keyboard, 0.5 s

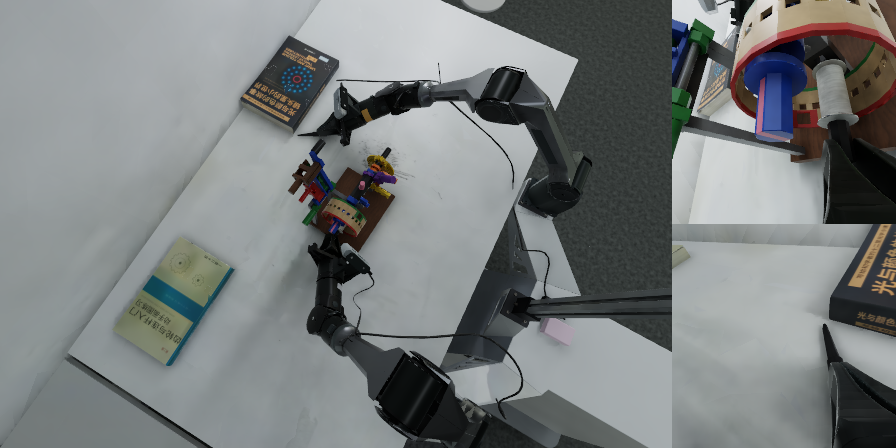R -42 853 495, -86 49 -12, -3 19 98, 0. L -10 824 179, 4 46 88, 59 71 -39, 15. Camera 876, 0 97 26, 100 0 0

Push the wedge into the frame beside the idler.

R> r1 w1 i7 L> x15
